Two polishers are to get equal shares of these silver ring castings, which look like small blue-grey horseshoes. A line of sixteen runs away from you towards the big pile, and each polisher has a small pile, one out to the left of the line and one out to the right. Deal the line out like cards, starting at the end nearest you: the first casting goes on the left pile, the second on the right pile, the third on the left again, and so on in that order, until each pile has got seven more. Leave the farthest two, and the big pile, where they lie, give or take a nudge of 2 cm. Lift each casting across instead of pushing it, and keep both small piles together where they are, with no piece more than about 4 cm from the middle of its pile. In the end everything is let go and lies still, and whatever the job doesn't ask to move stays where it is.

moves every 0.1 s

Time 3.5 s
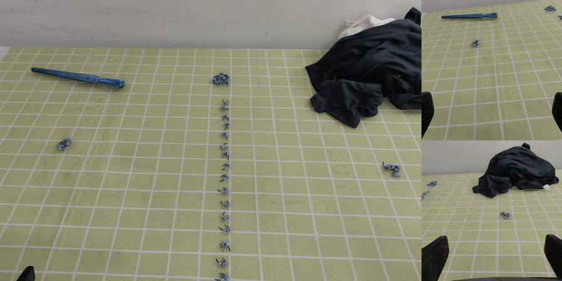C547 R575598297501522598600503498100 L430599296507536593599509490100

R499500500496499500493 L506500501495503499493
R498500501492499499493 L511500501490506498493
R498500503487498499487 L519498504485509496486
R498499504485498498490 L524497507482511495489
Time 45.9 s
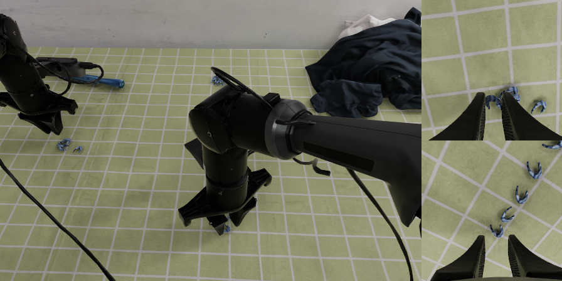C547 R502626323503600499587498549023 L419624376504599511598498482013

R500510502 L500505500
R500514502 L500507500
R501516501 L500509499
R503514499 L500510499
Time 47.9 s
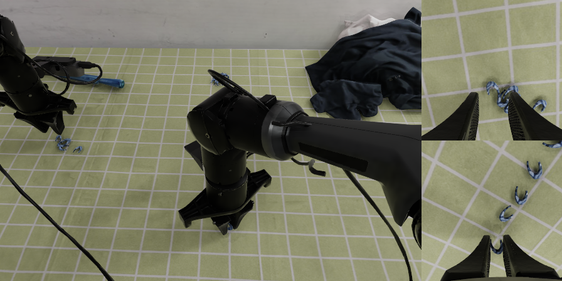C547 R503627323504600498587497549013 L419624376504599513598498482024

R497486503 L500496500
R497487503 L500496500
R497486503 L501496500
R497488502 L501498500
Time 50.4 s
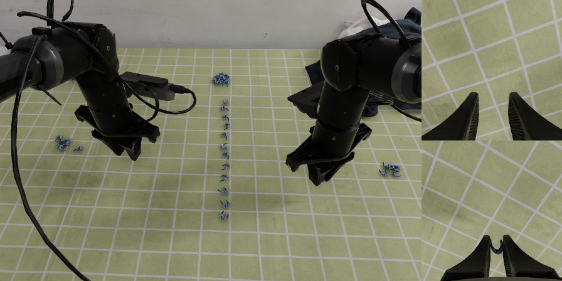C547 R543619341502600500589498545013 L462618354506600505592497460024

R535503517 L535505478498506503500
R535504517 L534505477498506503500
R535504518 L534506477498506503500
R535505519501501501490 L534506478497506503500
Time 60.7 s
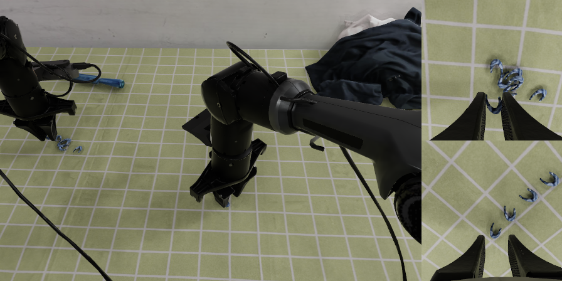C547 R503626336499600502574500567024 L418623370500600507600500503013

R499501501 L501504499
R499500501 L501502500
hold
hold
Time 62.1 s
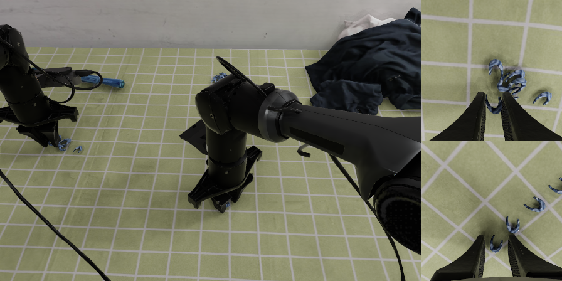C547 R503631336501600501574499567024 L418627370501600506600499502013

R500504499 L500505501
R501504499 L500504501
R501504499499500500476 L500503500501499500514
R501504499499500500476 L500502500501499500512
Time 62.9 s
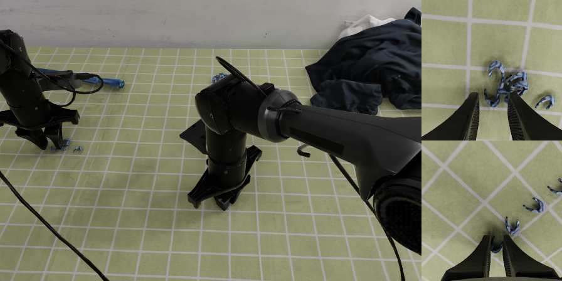C547 R502631337501600502574498568012 L418629370501600506600499503023

R501486499501500502490 L500487501
R500469498503500504490 L500476501502500500500
R500471498503500503490 L500478500
R499475500503500503490 L500483500
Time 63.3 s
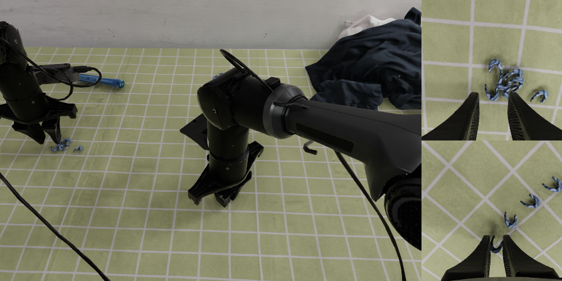C547 R502627337499600503574498567012 L418624370501600508600499503023

R500483499 L500491500
R500487499 L500495500
R500488498 L500495500
R500487498 L500495501
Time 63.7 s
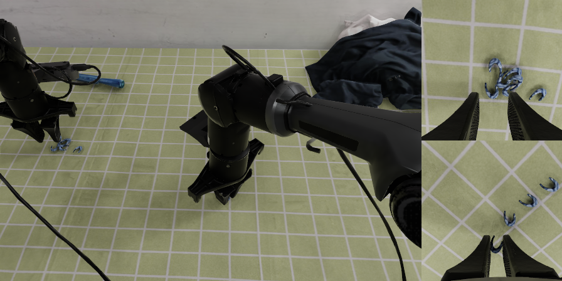C547 R502626337498600504574498567012 L418624370501600508600499503023

R500490499 L500496501
R501494499 L500497500
R501498499
hold
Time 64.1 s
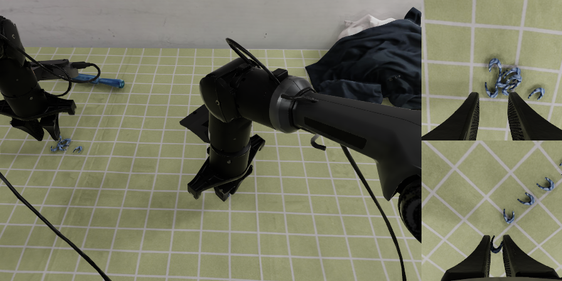C547 R502624337498600505574498567012 L418623370501600509600499503023

hold
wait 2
R509498502500501500490 L509498497500502500508
R518496504499502500490 L518497494500504500508
R529494507499504500490 L530496491499507500500
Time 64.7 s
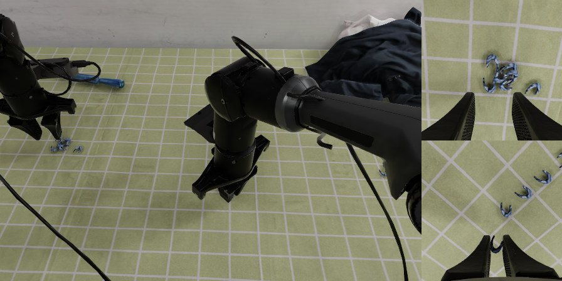C547 R505623336498600504575499567012 L420621369501600509600499501031

R537494511500505500490 L540497488499509500500
R540495511500506499490 L544498488499511500500
R541495512500506499490 L544499488499511500500
R540496512501506500490 L543500489500511500500
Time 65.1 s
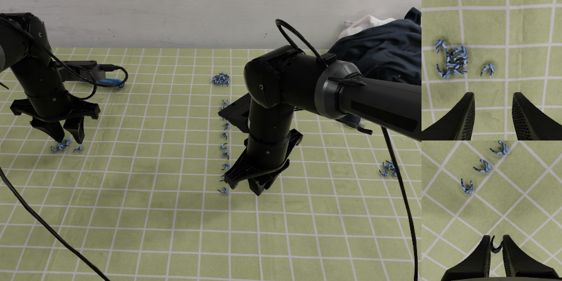C547 R518621338500600502579499561012 L433619365502600507600499490031

R540497512501506500490 L543500489500511500500
R539497513501506500490 L544501489500511500500
R539497514501506500490 L544501489500512500500
R539498514501506500490 L544502489500512500500
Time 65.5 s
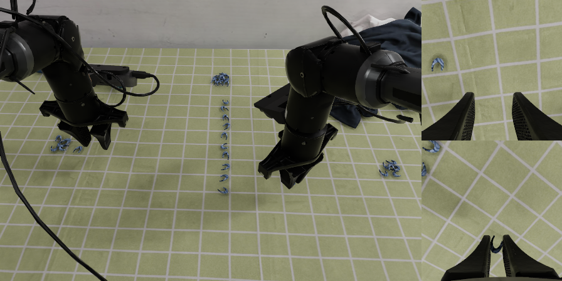C547 R532620340501600501583499556012 L446618361503600506598499479031

R539499513501506501490 L543502488500511500500
R539499512501507501490 L543503488500511500500
R540500513501507500490 L543503488500511500500
R540500513501506500490 L543504488500511500500
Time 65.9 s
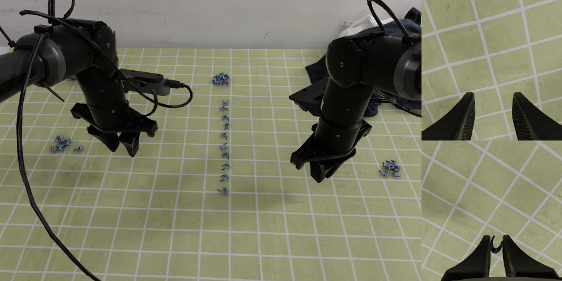C547 R545620343501600500587500549012 L460618357503600505594499467031

R540500513501506500490 L543504488500511500500
R541501512501506500490 L543505488500511500500
R541501512501506500490 L543505488500511500500
R541502511501506500490 L543506488500511500500
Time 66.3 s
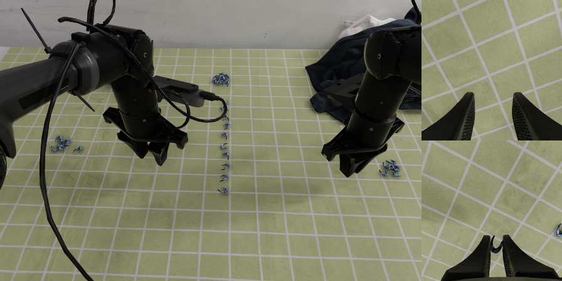C547 R558620345501600499591499542012 L473618352504600505589498455031

R541502511501506500490 L543507489499511501500
R540504511500506500490 L543510489499510501500
R540505512500506500490 L542512488499510501500
R538506512500506500490 L539513487498510501500
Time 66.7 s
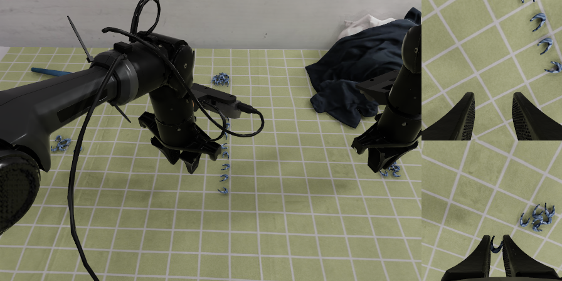C547 R571620348501600499593499536012 L487620349505600505584498445031

R535507511500505500490 L534513489499509502500
R529506510500504500490 L528512491499508502500
R523506508500503499490 L523511492499507501500
R519506507500503499490 L518511494500505501500
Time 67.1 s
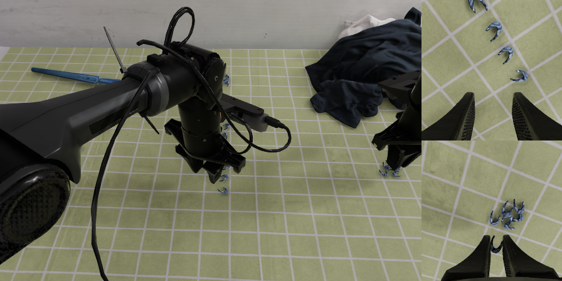C547 R579621350501600499595499531012 L495622346505600504579498439031

R516506506 L515511495500505501500
R515506506 L513510496501504501500
R513505505500501500490 L512509497501504500500
R512505505 L511509498500504501500
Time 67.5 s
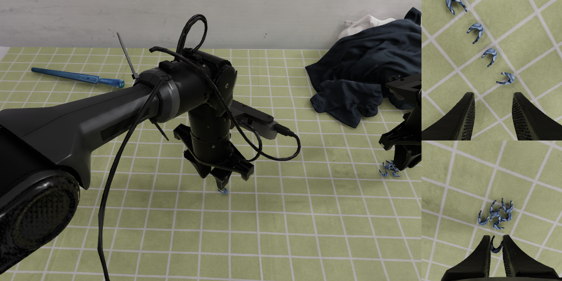C547 R583622350501600499595500530012 L498623344505600503577498437031

R512506505500502500490 L510510499500504501500
R512506506 L510511498499504502500
R510505506 L509510497499504502500
R508504505 L506508497499503502500
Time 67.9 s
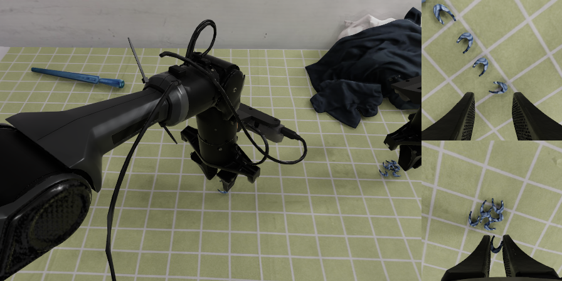C547 R585623351501600498596500528012 L501625344505600503576498435031

R505503504 L504506498
R504503504 L502506498
R504503504 L502505499
R504503504 L502506498
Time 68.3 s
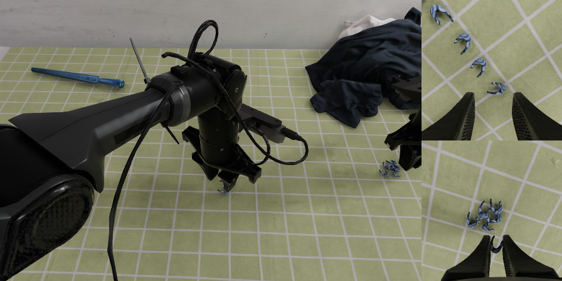C547 R585624351501600498596500528012 L501625344505600502576498435031

R503502503 L502506498
R502501502 L501505499
L501503500
hold
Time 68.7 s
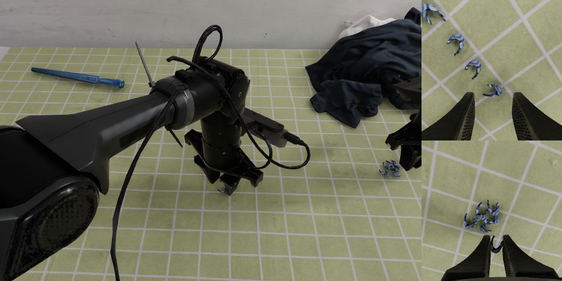C547 R586624351501600498596500528012 L502626343504600502576498435031

hold
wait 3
R500503500 L499505500500499500500
R500505500 L499510500499497500500
R501507500 L499514500499496501500
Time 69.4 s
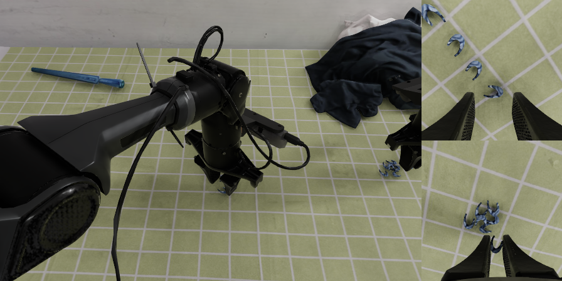C547 R586625351501600498596500528012 L502627343504600501575498434031

R501508501 L499517500498496501500
R501509500 L499514500499496501500
R500509499 L500511500499496500500
R500508498 L501507501500497500500
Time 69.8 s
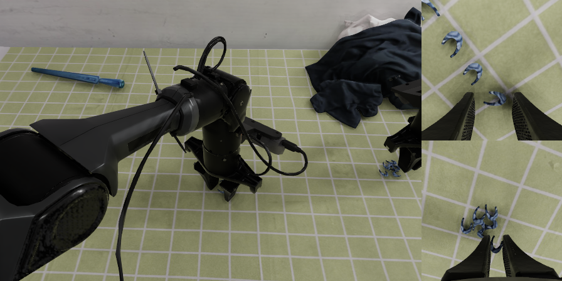C547 R586626352501600498596500528012 L501631343502600500577498436031

R500507498 L501504501
R500505499 L501503501
R500504499 L501503501
R500503498500501500514 L501503501501498499469
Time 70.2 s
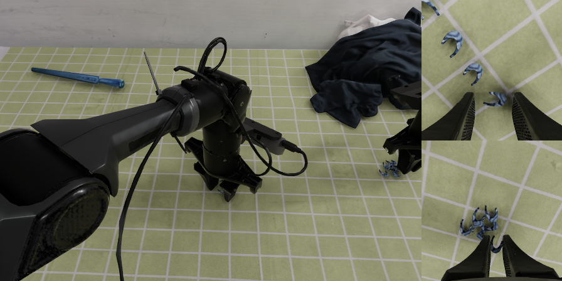C547 R586627352501600498596500528013 L501631343502600500577498436024

R500502498500500500512 L501503501501498499469
R500502498500500500509 L500503501500498500483
L499503500500499500484
L499503500500499500484
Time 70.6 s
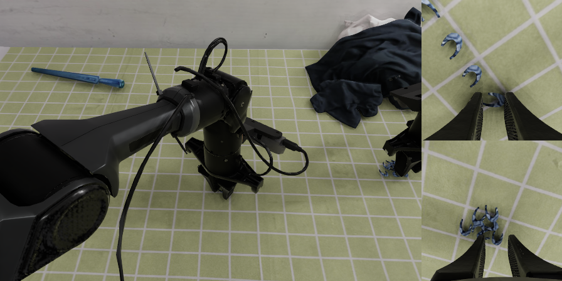C547 R586628351501600498596500528023 L502631343502600500578498438017

L499503500
R500488500 L499486500502500498490
R500477501 L499468500505500496490
R500478501 L499470500504500497490
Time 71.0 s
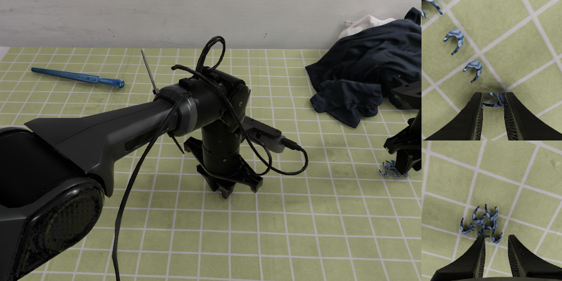C547 R586626352501600499596500528023 L502629343504600502578498438017

R500484500 L500475501503500497490
R500491499 L500485501
R500494499 L499490501
R500495500 L499490501
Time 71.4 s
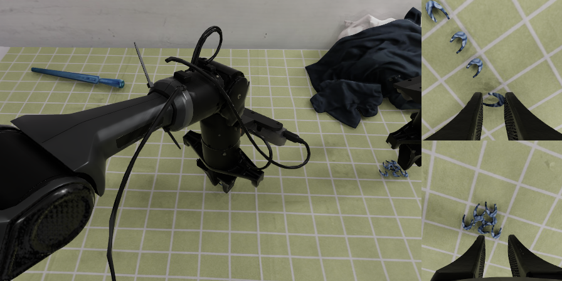C547 R586624352501600499596500528023 L502626343505600504578498438017

R499495500 L499490501
R499495500 L500491500
R500496500 L500493500
R500498500 L500495500
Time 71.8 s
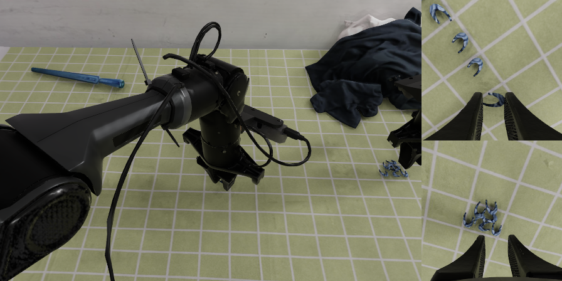C547 R586623352501600499596500528023 L502624343506600504578498438017

L500497500
hold
hold
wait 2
R490498500501501500507 L491498504
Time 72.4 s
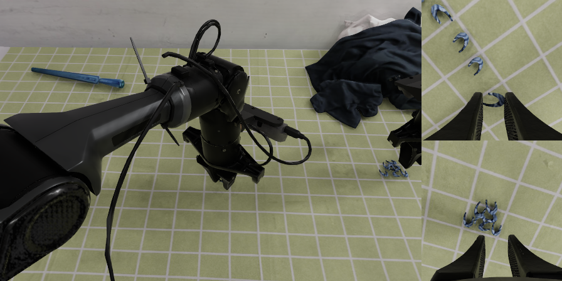C547 R586622352501600499596500528025 L502624344506600505578498438017

R480496500501502500507 L482496507500498500490
R467495499502503501500 L471495511501497500490
R458496497502503501500 L464497512500496500490
R454498496502504501500 L461499512499496500490
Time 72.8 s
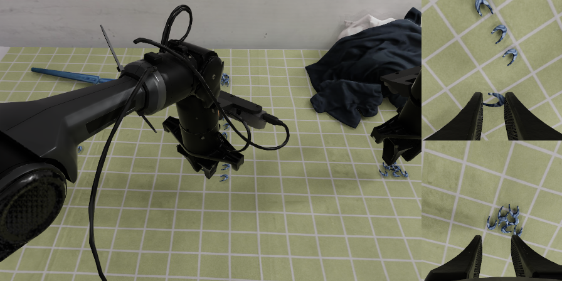C547 R577620352501600501597499526030 L492621348505600506580499441017

R454499496502504501500 L461500513500496500490
R454499498502504501500 L462501513500496500490
R455500498503504501500 L463501513500497499490
R455500498503505500500 L463501514501497499490
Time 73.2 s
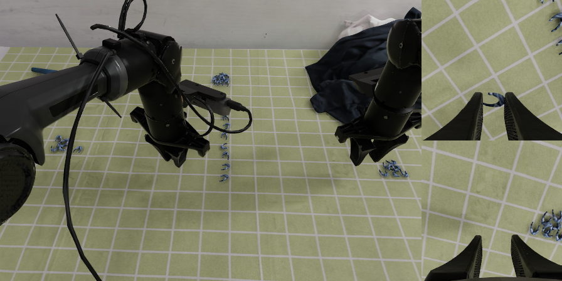C547 R562619351500600502597500522030 L479620353505600506583499445017

R455501499503505500500 L463502514501497499490
R456501499503505500500 L463502514501496499490
R456501500504504500500 L463503514501496499490
R456502501504504500500 L463503514500496499490
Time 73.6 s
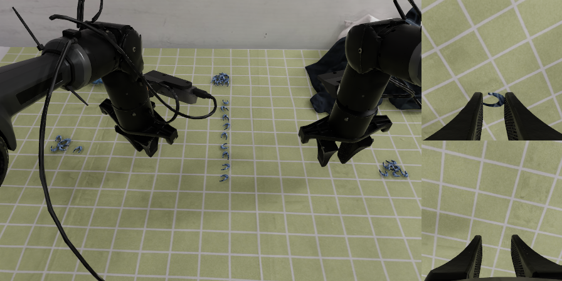C547 R547618350500600505598500518030 L466619359505600507586499449017

R456504502503504500500 L463504514500496499490
R456506502503504499500 L463504514500496499490
R457507501503504499500 L464505514500496499490
R457508499502504499500 L464507514500497499490
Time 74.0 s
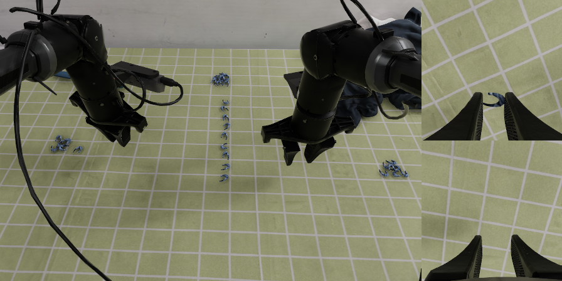C547 R533618351499600509599499514030 L453618364506599509588499453017

R457508498502504499500 L463508514500497499490
R458509498502504499500 L463509514499497499490
R458510497502504499500 L463510514499496499490
R461512497501504498500 L465510513499496499490
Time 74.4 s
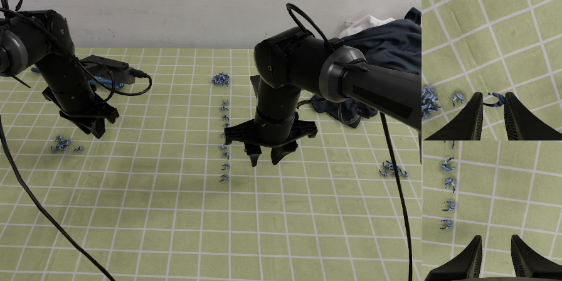C547 R518619351499599512600500510030 L441619370506599511590499457017

R465512497501504498500 L470511511499497499490
R473511498501503498500 L476510508
R478511498501503498500 L482510507499498499490
R483511499 L486510505
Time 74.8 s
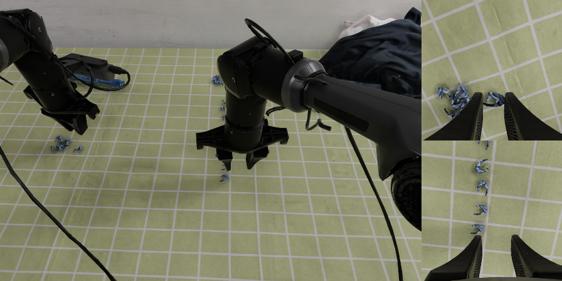C547 R508621351500599514600499507030 L432620373506599512592499460017

R487511499 L489510504
R489510498 L491509503
R491509498500501498500 L493509503498499499490
R492509499 L494509502
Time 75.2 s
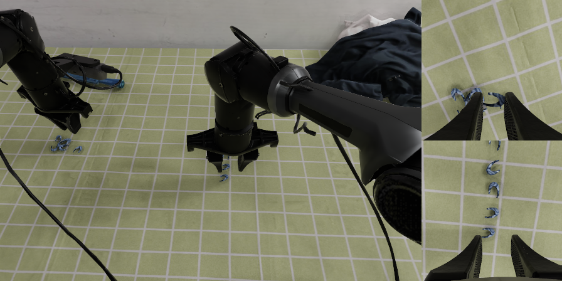C547 R505623351500599514600499506030 L428621375506599512592499461017

R492509499 L494510502
R492510498501501498500 L494510502
R493509498 L495509501499499499490
R496508499 L498508500
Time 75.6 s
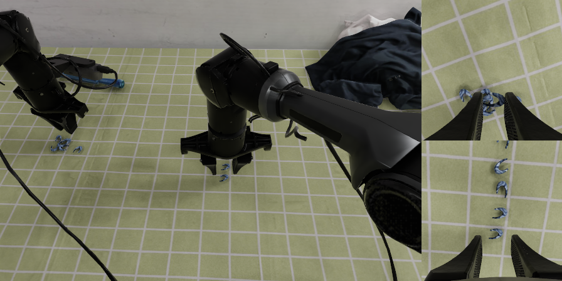C547 R503624351501599515600499505030 L426622376506599511592499462017

R498506500 L500507500
R499506500 L501507499
R499506500 L501507499
R500506499 L502507499
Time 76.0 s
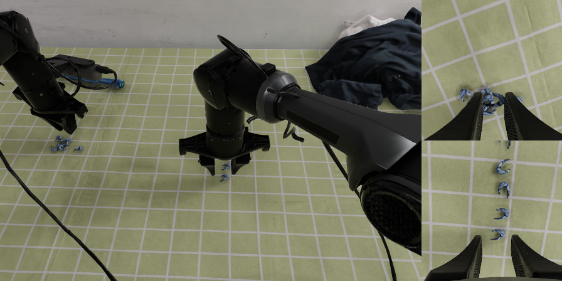C547 R502625351501599515600498504030 L426623376506599511593498462017

R500505500 L501506499
R500503499 L501504499
L500502499
hold
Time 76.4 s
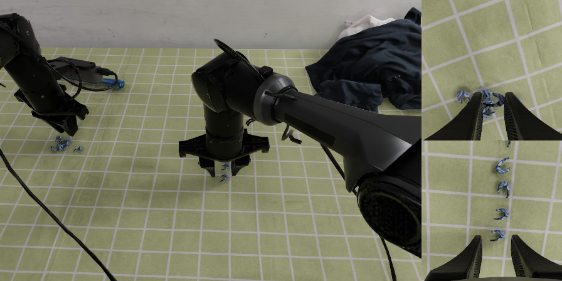C547 R502626351502599515600497504030 L426624375507599510593497462017

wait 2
R501506500499500500500 L500504500
R501511501498500500500 L500506500
R501514501 L500508501
R500515501498500500500 L500509501
R499511502 L500508501
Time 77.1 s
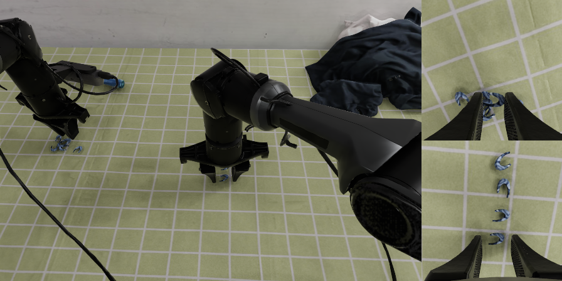C547 R503630350504599513600495505030 L426626375507599510593497462017

R499509502 L500508502
R498505503 L500506502
R498503503 L500505502
R498503502 L501503501
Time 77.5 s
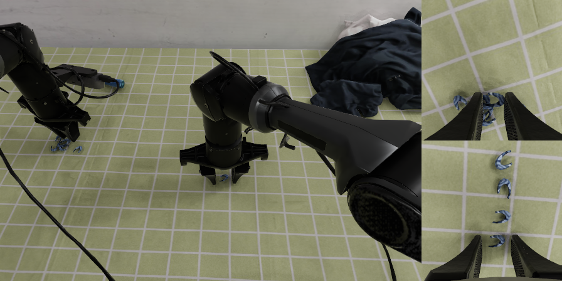C547 R503631350504599513600495505030 L426628375507599510593497462017

R499503502 L501502501
R499503502499500502470 L500501501501500500514
R499503502499500502470 L501501501501500500512
R500502502499500501485 L501500502501500500509
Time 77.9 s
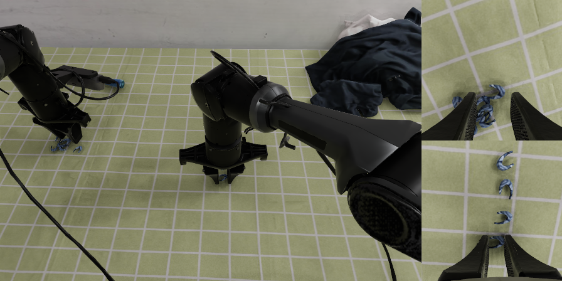C547 R502631350503599512600497504016 L426628375507599510593497462028

R500502502499500501485
R500502502500500500485
R500502501
R500485500503500500490 L500488501
R500468501506500500490 L500477501502500500500
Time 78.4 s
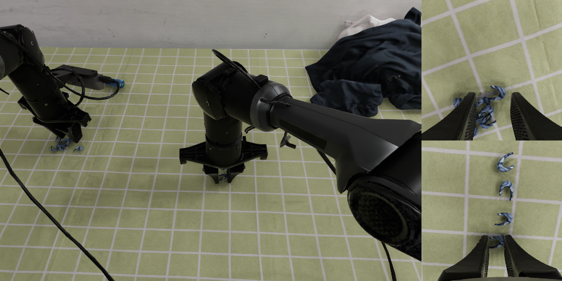C547 R502630351502599513600497504016 L426628376507599511593497462028

R500470500505500500490 L500479500
R500475499504500500490 L500484499
R500483499 L500490499
R500488498 L500493499
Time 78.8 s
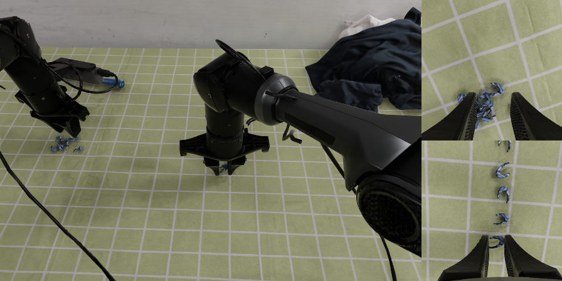C547 R502626352501599516600498504016 L426624376507599512593498462028

R500488497 L500493499
R500488497 L500493499
R500490498 L500494500
R500493498 L499496500
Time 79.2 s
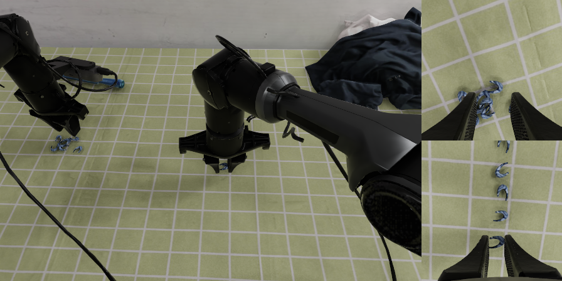C547 R502624351502599517600497504016 L426623376507599512592498462028

R500497499 L499498500
L500499500
hold
hold
R510498501 L509498498500501500500
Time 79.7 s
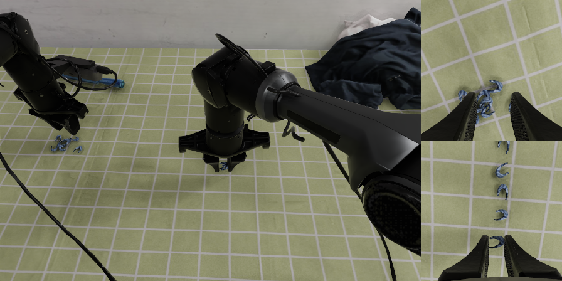C547 R502623351502599517600497504016 L426623376507599512592498462028

R520496501 L518496496
R532495503499499500490 L529495494500503500500
R540494507498498500490 L539497491499505500500
R542495510498498501490 L544499489499505500500
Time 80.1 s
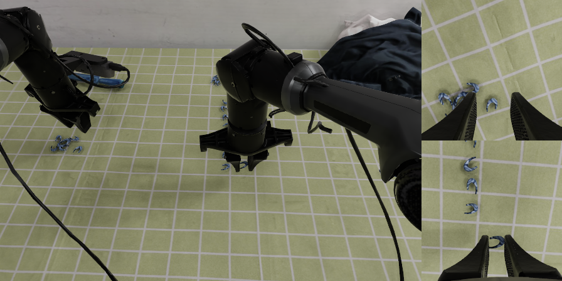C547 R513621350504599514600495505016 L435620374508599513591498459028

R541496509498498502490 L543500488499505500500
R541497508499498502490 L542501489499505500500
R540497507499497503490 L541501491500505501500
R540498508499497503490 L541502491500504501500
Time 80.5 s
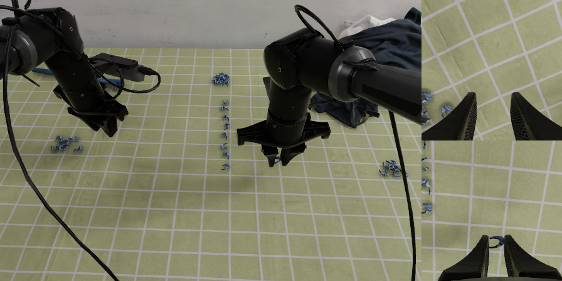C547 R528620351504599511600496507016 L449619370509599511588497453028

R540498508499498502490 L541502491500504501500
R541499508499498502490 L541503491501505501500
R541499507499498502490 L540503491501505501500
R541500507499498502490 L540504492501505501500
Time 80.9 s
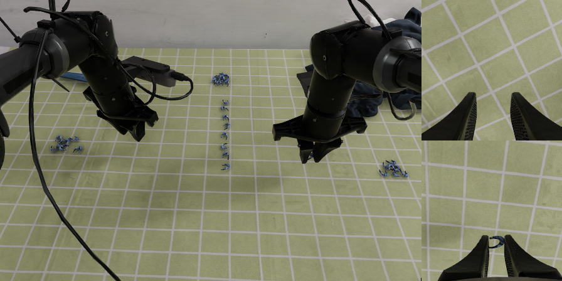C547 R542619352503600508600496508016 L462618367510599510586497448028

R541501508499498502490 L540504492500505501500
R541501508499498502490 L540505492501505501500
R541502508499498502490 L541505493501505501500
R542502507498498502490 L541508492500504502500
